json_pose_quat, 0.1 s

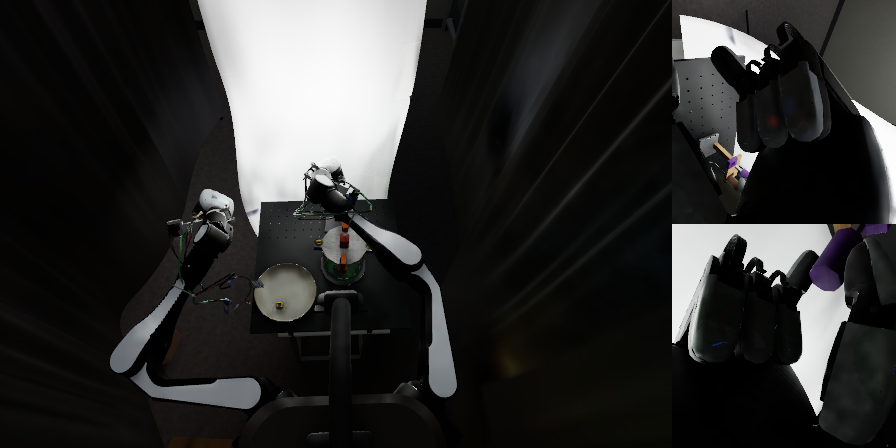R 612 17 182, 3 23 -97, -99 16 1, 21, tips 39 95 68, 43 51 75, 23 76 1, 39 72 -12, 53 71 -25. L 473 365 217, 0 0 -100, 100 0 0, 28, tips 33 -100 76, 36 -50 82, 15 -76 10, 30 -76 -4, 44 -76 -15. Camera -127 35 1157, 54 -3 -84, -4 -100 1
{"right": {"position": [0.612, 0.017, 0.182], "rotation": [0.086, -0.641, 0.758, 0.081], "gripper": 0.021, "thumb": [0.039, 0.095, 0.068], "index": [0.043, 0.051, 0.075], "middle": [0.023, 0.076, 0.001], "ring": [0.039, 0.072, -0.012], "little": [0.053, 0.071, -0.025]}, "left": {"position": [0.473, 0.365, 0.217], "rotation": [0.002, 0.706, 0.708, 0.000], "gripper": 0.028, "thumb": [0.033, -0.100, 0.076], "index": [0.036, -0.050, 0.082], "middle": [0.015, -0.076, 0.010], "ring": [0.030, -0.076, -0.004], "little": [0.044, -0.076, -0.015]}}

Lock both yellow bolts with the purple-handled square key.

{"right": {"position": [0.610, 0.019, 0.181], "rotation": [0.097, -0.649, 0.750, 0.079], "gripper": 0.000}, "left": {"position": [0.473, 0.361, 0.218], "rotation": [0.001, 0.711, 0.703, 0.002], "gripper": 0.033, "ring": [0.031, -0.076, -0.004]}}
